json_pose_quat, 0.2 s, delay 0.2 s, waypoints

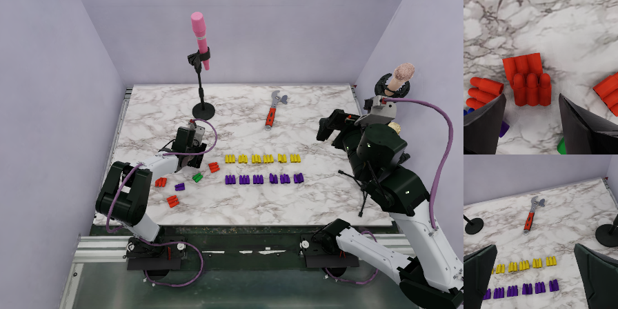R 242 -251 403, 99 -4 -15, -7 -98 -18, 87. L 348 200 34, 62 -13 -78, -33 -94 -10, 57. Camera -174 46 947, 51 -1 -86, -1 -100 0
{"right": {"position": [0.242, -0.251, 0.403], "rotation": [0.046, -0.754, 0.085, -0.649], "gripper": 0.087}, "left": {"position": [0.348, 0.200, 0.034], "rotation": [0.008, 0.926, -0.174, 0.335], "gripper": 0.057}}

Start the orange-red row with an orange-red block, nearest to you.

{"right": {"rotation": [0.046, -0.754, 0.086, -0.650]}, "left": {"position": [0.348, 0.201, 0.023], "rotation": [0.007, 0.930, -0.173, 0.324]}}
